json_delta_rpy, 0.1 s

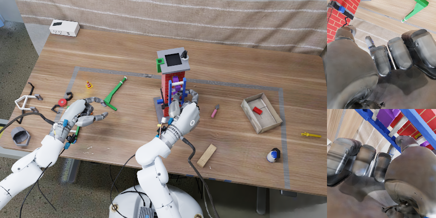R 566 -72 277, 94 24 -26, -24 97 4, 5, tips -43 -155 229, -43 -166 229, -20 -143 134, 1 -143 131, 21 -149 124. L 506 223 181, 32 -76 -57, 93 37 3, 25, tips -64 148 218, -64 181 219, -32 149 122, -11 151 120, 9 156 112. Camera 32 -62 1116, 47 6 -88, 12 -99 0

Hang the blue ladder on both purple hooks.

{"right": {"position": {"x": 2.8, "y": 0.9, "z": -2.2}, "grip": 0.00}, "left": {"grip": 0.29}}
